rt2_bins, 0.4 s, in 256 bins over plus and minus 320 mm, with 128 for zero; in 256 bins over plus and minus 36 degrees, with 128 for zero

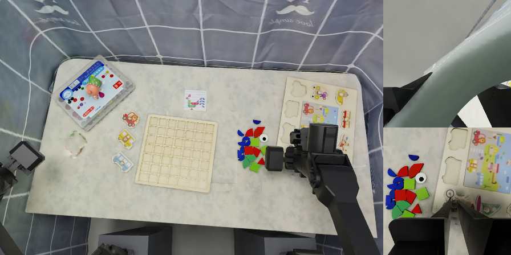R 292 -244 61, 41 -2 -91, -4 -100 0, 7. L 209 465 167, 23 26 -94, 75 -67 0, 60. Camera 123 18 851, 30 3 -95, 1 -100 -3

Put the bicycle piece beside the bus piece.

0 143 154 133 128 128 169 255 128 128 128 128 128 128 77
